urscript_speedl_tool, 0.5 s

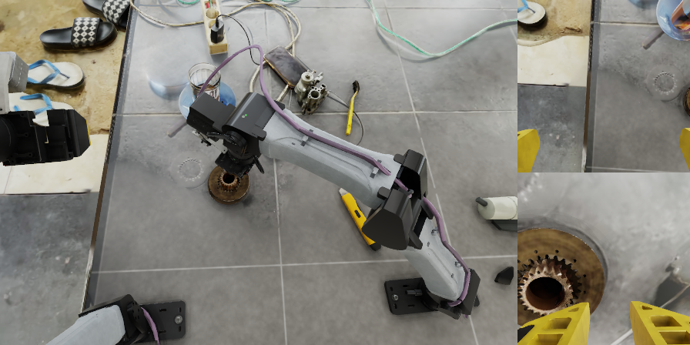R -14 614 270, -4 98 21, 56 -15 81, 27. L -294 379 197, -4 88 48, 99 -1 11, 94. Camera 685, 4 93 36, 100 -4 0

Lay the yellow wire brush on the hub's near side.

speedl(in_tool([-0.044, 0.136, -0.010, 0.03, -0.17, 0.41]), a=5) # right
rq_move(186) # right
speedl(in_tool([0.000, 0.000, 0.000, 0.00, 0.00, 0.00]), a=5) # left
rq_move(0) # left
